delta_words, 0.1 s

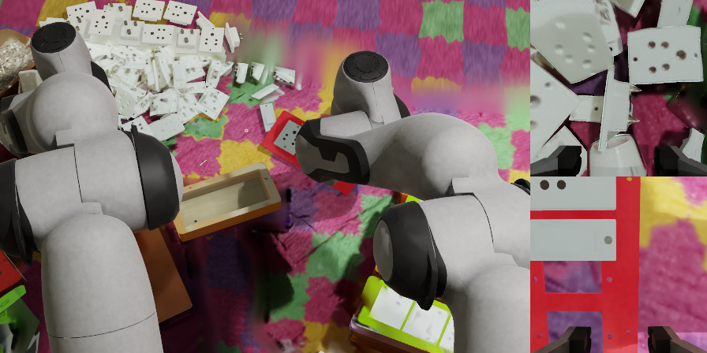R 156 1301 649, 0 100 -2, 51 2 86, 40. L -322 1278 687, 1 100 -2, 47 -2 -88, 53. Camera 1318, 0 91 42, 100 0 0

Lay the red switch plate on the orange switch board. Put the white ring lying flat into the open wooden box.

R left 1 down 3 away 1 tipaway 1 open 1 L down 2 away 1 tipaway 1 ccw 2 open 2
